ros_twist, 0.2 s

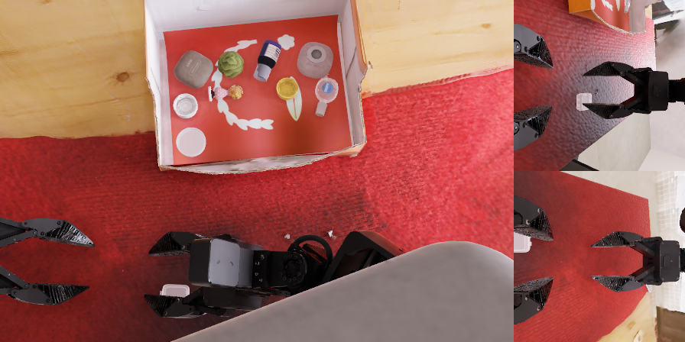R 247 150 43, 14 79 -59, 98 -17 1, 50. L 268 237 48, -14 -85 -50, -99 17 0, 50. Camera 152 21 907, 25 -3 -97, -11 -99 0

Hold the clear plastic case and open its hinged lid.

right_twist: {linear: {x: -0.052, y: -0.099, z: 0.003}, angular: {x: 0.01, y: -0.01, z: 0.11}}
right_gripper: {position: 0.049}
left_twist: {linear: {x: -0.062, y: -0.091, z: -0.001}, angular: {x: -0.01, y: 0.03, z: 0.13}}
left_gripper: {position: 0.049}
